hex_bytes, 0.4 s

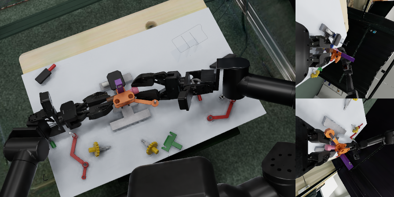R -32 971 314, -95 31 -3, -25 -70 66, 28. L -129 970 272, 92 3 38, 35 -45 -82, 20. Camera 1046, 1 96 28, 100 -1 0

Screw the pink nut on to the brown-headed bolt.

8028038088007FF800FFF7FA7FC7FC7FF804D14FFF
